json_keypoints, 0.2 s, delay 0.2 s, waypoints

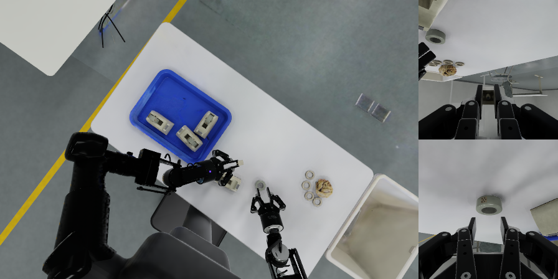R 282 -142 49, 55 44 -71, -63 77 -1, 39. L 309 33 148, 58 -58 -57, 71 71 -1, 17. Camera 306 148 1003, 3 2 -100, 56 -83 0
{"right": {"points": [215.8, -194.6, 133.9, 300.3, -164.4, 48.9, 262.8, -118.9, 48.3]}, "left": {"points": [239.6, 102.5, 217.0, 321.9, 45.8, 148.2, 296.0, 19.8, 148.4]}}

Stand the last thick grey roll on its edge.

{"right": {"points": [215.8, -190.7, 132.5, 300.6, -160.0, 47.9, 263.5, -113.7, 48.4]}, "left": {"points": [240.6, 102.9, 217.9, 320.9, 44.4, 148.7, 298.9, 22.2, 149.0]}}
